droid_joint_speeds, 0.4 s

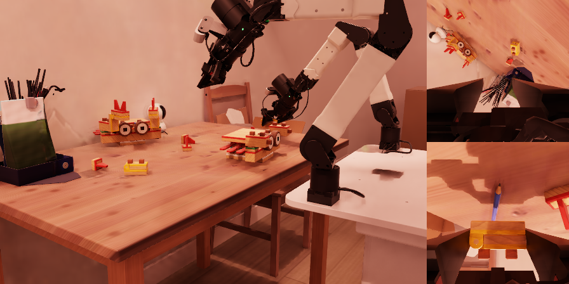R joints 1 109 57 6 17 16, 469 -345 56, 66 -27 -70, 38 93 0, 63. L joints 13 58 60 -42 17 -29, 310 319 273, 76 -12 -64, -32 80 -52, 45. Camera -296 1139 334, 56 -80 -21, -82 -58 0

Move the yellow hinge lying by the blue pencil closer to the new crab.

[0.25, -0.36, -0.56, 0.11, 0.30, 0.28, 0.43, 0.00, 0.00, 0.00, 0.00, 0.00, 0.00, 0.48]
